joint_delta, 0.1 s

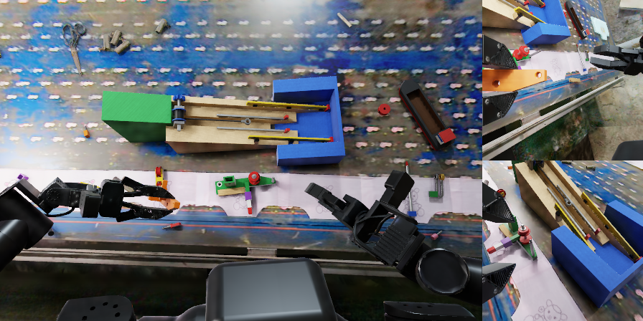R joints -7 -97 44 -161 -142 -23 -29, 288 -131 209, 45 48 -75, -40 -64 -65, 52. L joints -49 99 -82 -112 38 -38 -53, 259 235 232, -3 -86 -51, -96 17 -24, 28. Camera 153 -7 1102, 24 7 -97, 1 -100 -7

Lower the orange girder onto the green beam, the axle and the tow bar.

R491709501483511368326499 L518383469556499397566485
